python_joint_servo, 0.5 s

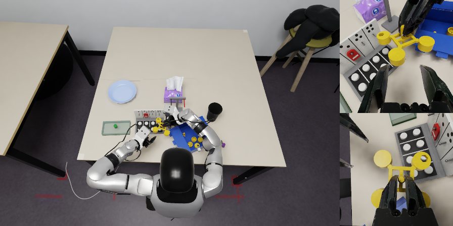R joints -88 -23 50 32 43 49 54, 335 68 132, 3 71 -70, 97 -19 -16, 9. L joints -27 112 -36 -39 -86 4 -3, 272 127 143, 66 -54 -52, -68 -73 -9, 44. Camera -117 40 1077, 48 0 -87, 2 -100 1
right.servo_j([-1.533, -0.403, 0.878, 0.566, 0.744, 0.854, 0.939])
right.gripper.move(0.009)
left.servo_j([-0.476, 1.950, -0.631, -0.682, -1.499, 0.072, -0.046])
left.gripper.move(0.044)

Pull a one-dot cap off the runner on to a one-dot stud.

right.servo_j([-1.533, -0.403, 0.878, 0.565, 0.744, 0.855, 0.938])
right.gripper.move(0.000)
left.servo_j([-0.685, 1.711, -0.476, -0.556, -1.627, 0.621, -0.025])
